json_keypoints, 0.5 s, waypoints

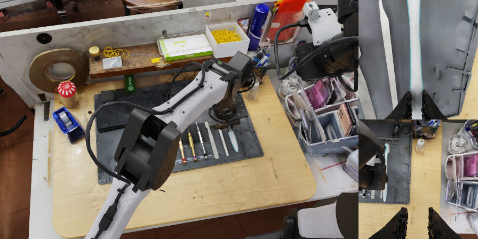R 282 -284 312, 48 0 -88, 2 -100 1, 21. L 329 -172 45, 0 -24 -97, -1 -97 24, 11. Camera -105 56 813, 53 -11 -84, -19 -98 0
{"right": {"points": [223.9, -284.4, 416.7, 281.5, -263.6, 311.4, 282.2, -304.9, 311.7]}, "left": {"points": [329.6, -143.2, 161.3, 328.9, -187.5, 48.7, 329.3, -157.0, 41.1]}}

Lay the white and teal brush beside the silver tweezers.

{"right": {"points": [224.1, -283.8, 416.9, 281.5, -263.8, 311.5, 282.2, -304.3, 312.0]}, "left": {"points": [328.6, -149.7, 139.2, 326.6, -192.9, 26.6, 327.5, -169.0, 20.1]}}
